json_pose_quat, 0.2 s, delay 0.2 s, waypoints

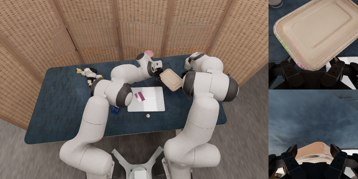R 563 -374 78, 5 55 -83, -100 7 -1, 74. L 622 -228 71, -2 -56 -83, -100 5 -1, 74. Camera -104 18 1143, 51 -1 -86, -4 -100 -1
{"right": {"position": [0.563, -0.374, 0.078], "rotation": [0.216, -0.654, 0.699, 0.193], "gripper": 0.074}, "left": {"position": [0.622, -0.228, 0.071], "rotation": [0.211, 0.657, -0.695, 0.204], "gripper": 0.074}}

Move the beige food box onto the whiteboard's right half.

{"right": {"position": [0.561, -0.370, 0.079], "rotation": [0.213, -0.654, 0.698, 0.201]}, "left": {"position": [0.614, -0.228, 0.077], "rotation": [0.213, 0.656, -0.696, 0.200]}}
